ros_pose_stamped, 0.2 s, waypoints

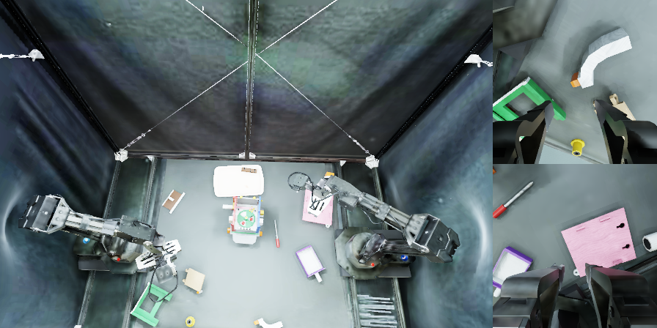R 150 -273 172, 1 -1 -100, 86 -51 1, 23. L -71 296 102, -29 -4 -96, 48 -87 -11, 44. Camera -212 12 1254, 44 -1 -90, 2 -100 2
right_pose: {position: {x: 0.1499, y: -0.2728, z: 0.1718}, orientation: {x: 0.868, y: 0.496, z: 0.003, w: 0.007}}
right_gripper: {position: 0.0227}
left_pose: {position: {x: -0.0713, y: 0.2964, z: 0.1022}, orientation: {x: -0.956, y: -0.252, z: 0.146, w: 0.019}}
left_gripper: {position: 0.0438}

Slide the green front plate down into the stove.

right_pose: {position: {x: 0.1462, y: -0.2707, z: 0.1708}, orientation: {x: 0.867, y: 0.499, z: -0.003, w: 0.003}}
right_gripper: {position: 0.0232}
left_pose: {position: {x: -0.1051, y: 0.3052, z: 0.0881}, orientation: {x: -0.976, y: -0.144, z: 0.162, w: 0.031}}
left_gripper: {position: 0.0448}
